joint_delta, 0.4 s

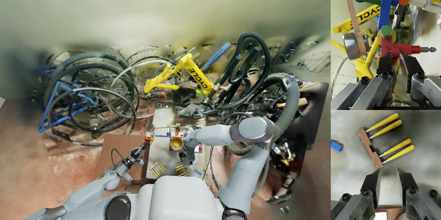R joints -121 -73 65 118 14 20 -38, 245 -73 79, -28 6 -96, 0 100 7, 22. L joints 144 -19 -54 -130 34 -5 -32, 336 180 196, 79 -60 -10, -23 -14 -96, 11. Camera 79 34 1187, 46 3 -89, 5 -100 -1

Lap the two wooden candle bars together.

R478476538502427521454501 L443522594500550610432489
